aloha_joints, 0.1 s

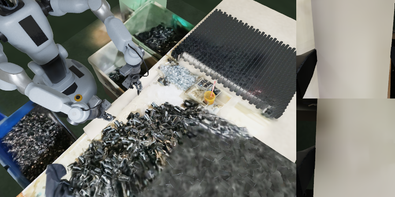R joints -145 -83 83 31 66 -9 -70, 683 -5 8, 2 47 -88, 100 -1 2, 78. L joints 139 69 -86 -43 -43 10 70, 686 199 12, 9 -18 -98, -100 1 -9, 78. Camera 1152 -195 1095, -30 34 -89, 75 66 0
[2.424, 1.208, -1.504, -0.757, -0.753, 0.167, 1.228, 0.79, -2.526, -1.451, 1.454, 0.536, 1.150, -0.152, -1.223, 0.80]

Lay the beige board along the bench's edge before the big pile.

[2.408, 1.212, -1.508, -0.766, -0.755, 0.178, 1.235, 0.37, -2.509, -1.436, 1.453, 0.547, 1.152, -0.154, -1.233, 0.38]
